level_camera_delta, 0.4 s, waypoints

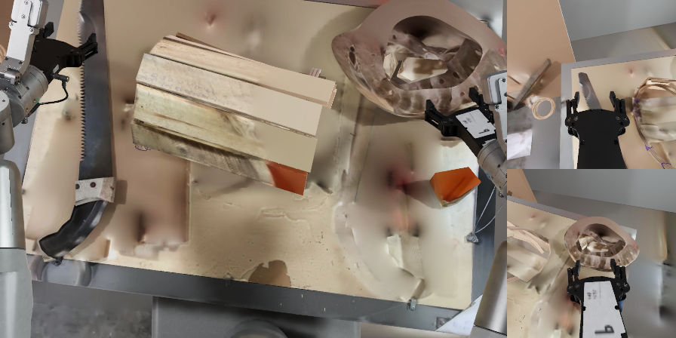R 335 978 304, -22 60 77, 96 0 27, 70. L -314 976 421, 21 59 78, 96 0 -26, 70. Camera 1132, 0 98 19, 100 0 0

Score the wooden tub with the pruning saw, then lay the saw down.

L497512467
